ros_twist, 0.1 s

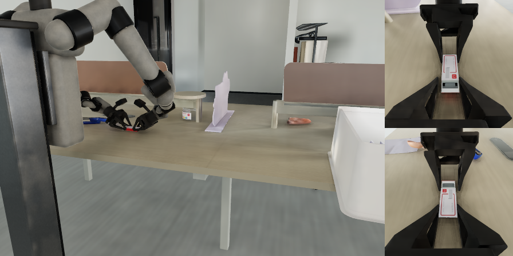R 462 15 16, -5 82 -58, 100 6 0, 36. L 462 73 15, 4 -82 -58, -100 -4 -1, 44. Camera -676 -784 389, 88 39 -26, 40 -92 0

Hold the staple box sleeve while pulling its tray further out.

right_twist: {linear: {x: 0.000, y: 0.000, z: 0.000}, angular: {x: 0.00, y: 0.00, z: 0.00}}
right_gripper: {position: 0.033}
left_twist: {linear: {x: 0.007, y: 0.029, z: 0.005}, angular: {x: 0.00, y: 0.00, z: 0.00}}
left_gripper: {position: 0.045}
